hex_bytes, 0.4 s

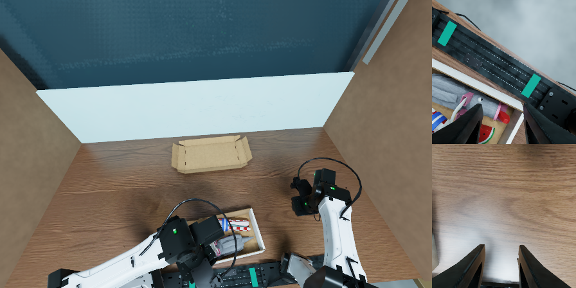R 314 724 271, -6 97 24, 99 3 12, 29. L -53 674 60, 21 95 -24, -79 2 -61, 38. Camera 872, -2 76 65, 100 2 0

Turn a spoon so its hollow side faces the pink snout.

8077FE801800800800B1589E75388778B5CDAD8969
